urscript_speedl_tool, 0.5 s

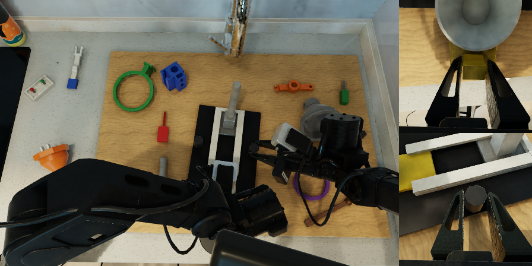R 129 659 211, -78 51 37, 43 0 90, 21. L 36 652 71, 5 96 26, 99 -1 -15, 20. Camera 706, 0 93 36, 100 0 0

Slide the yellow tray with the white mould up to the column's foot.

speedl(in_tool([0.000, 0.000, 0.000, 0.00, 0.00, 0.00]), a=5) # right
rq_move(235) # right
speedl(in_tool([0.025, -0.002, 0.006, 0.00, 0.00, 0.00]), a=5) # left
rq_move(238) # left
